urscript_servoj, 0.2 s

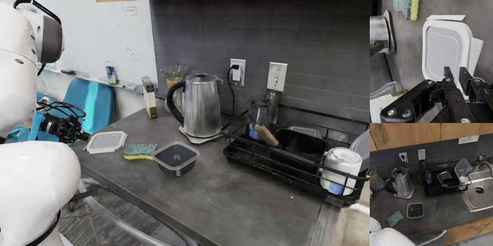R joints 43 42 29 -100 -66 86 61, 385 410 34, 55 -66 -51, -33 39 -86, 18. Camera -56 -410 506, 71 53 -46, 57 -82 -5
servoj([0.7435, 0.7402, 0.5138, -1.7529, -1.1465, 1.4991, 1.0581])
rq_move(205)

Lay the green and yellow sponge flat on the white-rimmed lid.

servoj([0.7684, 0.7454, 0.5190, -1.7270, -1.1314, 1.4767, 1.0440])
rq_move(204)
